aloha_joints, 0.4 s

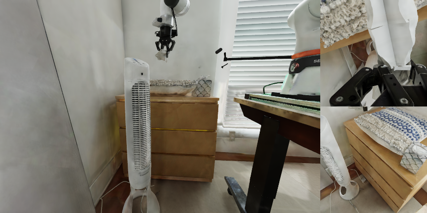R joints -5 18 -17 -100 3 123 -103, 619 -237 286, 6 -8 -100, -98 17 -7, 34. Camera 492 550 93, 19 -96 -20, -98 -20 0
[-0.086, 0.322, -0.296, -1.752, 0.057, 2.147, -1.802, 0.38]

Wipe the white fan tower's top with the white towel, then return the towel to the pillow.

[0.008, 0.242, -0.277, -1.844, -0.043, 2.255, -1.638, 0.00]
